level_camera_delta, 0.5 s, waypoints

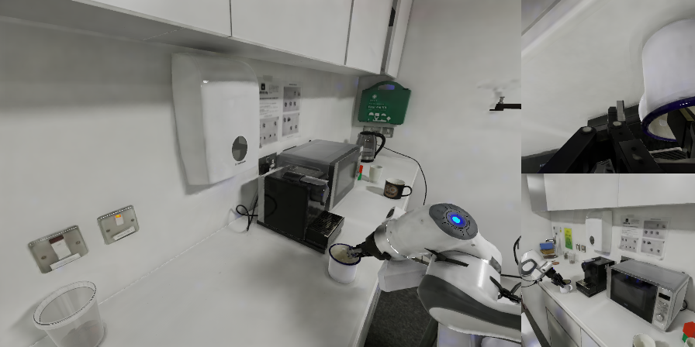R 296 472 534, -13 77 63, -98 0 -20, 40. Camera 546, 0 36 93, 100 0 0

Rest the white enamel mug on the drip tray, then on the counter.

R503445496500500499499
